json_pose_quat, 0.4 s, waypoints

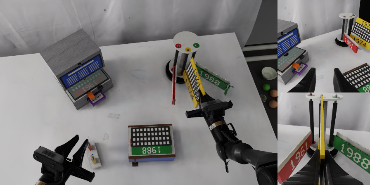R 388 -249 166, 98 12 -17, 12 -99 0, 4. L 213 161 301, 82 -48 -29, -51 -86 -3, 24. Camera 3 7 944, 47 -3 -88, -11 -99 -2
{"right": {"position": [0.388, -0.249, 0.166], "rotation": [0.040, -0.762, -0.048, -0.644], "gripper": 0.004}, "left": {"position": [0.213, 0.161, 0.301], "rotation": [0.146, 0.772, -0.225, 0.577], "gripper": 0.024}}

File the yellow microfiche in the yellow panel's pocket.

{"right": {"position": [0.396, -0.249, 0.160], "rotation": [0.039, -0.803, -0.054, -0.592], "gripper": 0.000}, "left": {"gripper": 0.025}}
